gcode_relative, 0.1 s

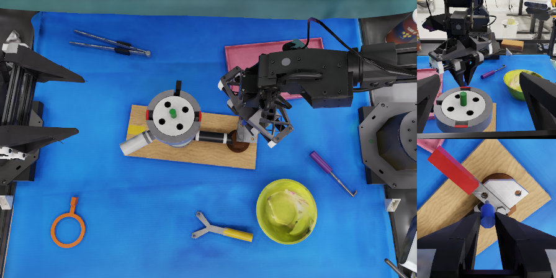R 32 -88 118, 0 -1 -100, -77 -63 1, 12. L -6 179 303, -1 -100 -1, -100 1 3, 67. Camera -129 7 668, 21 -3 -98, 1 -100 3

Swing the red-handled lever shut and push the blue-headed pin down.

T1 G91 G1 X1.2 Y0.8 Z-1.6 A0.0 B0.0 C0.0 S0.0
